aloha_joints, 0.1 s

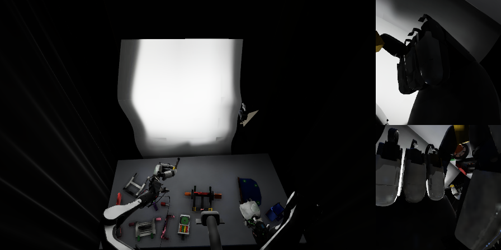R joints -90 -46 29 38 83 -90, 291 -271 81, 17 28 -94, -98 -8 -20, 16, tips 32 96 73, 33 53 78, 25 75 10, 40 75 -2, 55 74 -18. L joints 38 -67 74 -75 -34 38, 566 133 167, 52 -80 29, 84 41 -36, 16, tips 35 -94 68, 35 -51 69, 16 -73 11, 31 -72 -4, 44 -72 -18. Camera -56 55 1193, 70 -2 -71, -4 -100 -2
[0.660, -1.165, 1.299, -1.302, -0.594, 0.666, 0.17, 0.035, -0.094, 0.068, 0.035, -0.051, 0.069, 0.016, -0.073, 0.011, 0.031, -0.072, -0.004, 0.044, -0.072, -0.018, -1.573, -0.807, 0.515, 0.670, 1.445, -1.579, 0.17, 0.032, 0.096, 0.073, 0.033, 0.053, 0.078, 0.025, 0.075, 0.010, 0.040, 0.075, -0.002, 0.055, 0.074, -0.018]

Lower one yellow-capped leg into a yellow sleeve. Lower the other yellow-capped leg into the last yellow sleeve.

[0.679, -1.129, 1.233, -1.219, -0.561, 0.459, 0.00, 0.035, -0.095, 0.068, 0.035, -0.051, 0.069, 0.016, -0.073, 0.011, 0.030, -0.072, -0.004, 0.044, -0.072, -0.018, -1.626, -0.742, 0.579, 0.481, 1.419, -1.422, 0.00, 0.032, 0.096, 0.073, 0.033, 0.053, 0.078, 0.025, 0.075, 0.010, 0.040, 0.075, -0.002, 0.055, 0.074, -0.017]
